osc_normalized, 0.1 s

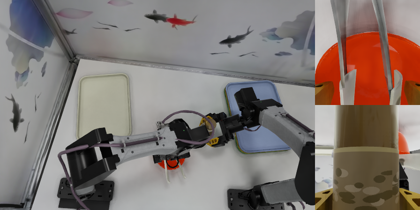R 212 -111 113, -21 83 -52, -97 -25 -1, 57. L 141 15 58, 3 7 -100, 27 -96 -6, 72. Camera -24 60 874, 40 1 -91, 6 -100 2

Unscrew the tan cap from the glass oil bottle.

[0.000, 0.000, 0.000, 0.000, 0.000, 0.000, 0.65, 0.002, -0.001, 0.065, 0.000, -0.003, 0.008, -0.60]
